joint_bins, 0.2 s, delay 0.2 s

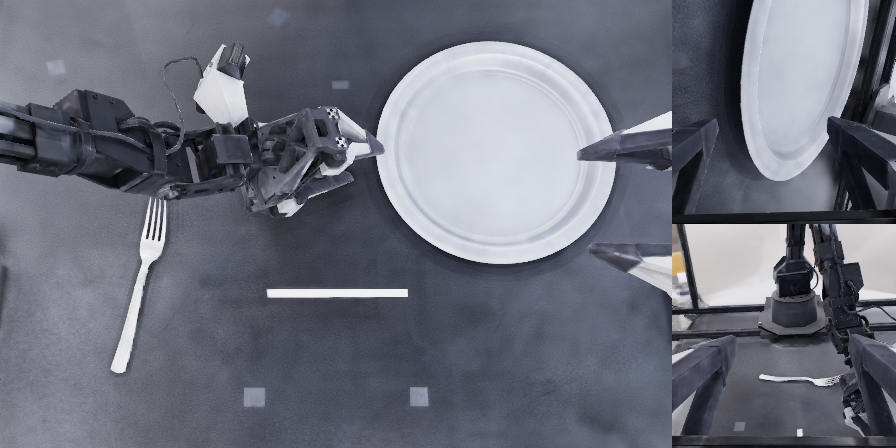R joints -2 -56 68 1 -16 2, 3 -178 316, 1 100 7, 100 0 -4, 61. L joints 13 19 36 0 -22 -90, 131 -22 56, 22 -82 -53, 15 -51 85, 61. Camera -152 -6 785, 28 1 -96, 0 -100 -1

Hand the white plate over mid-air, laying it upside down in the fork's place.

128 128 128 128 128 128 255 129 128 128 129 128 127 255
